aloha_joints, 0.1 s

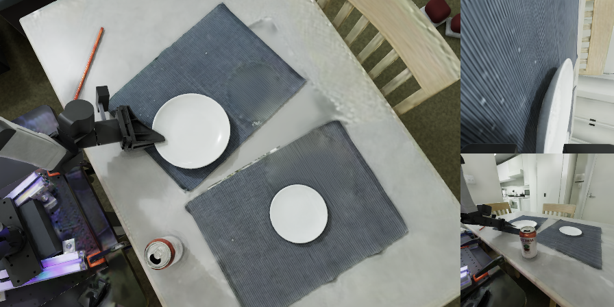R joints 25 122 33 60 34 -74, 407 46 29, 90 -20 -40, 39 -7 92, 7. Camera 469 -217 836, 9 18 -98, 86 -50 -1
[0.433, 2.136, 0.584, 1.054, 0.586, -1.291, 0.10]

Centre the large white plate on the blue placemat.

[0.449, 2.088, 0.544, 1.205, 0.644, -1.355, 0.00]
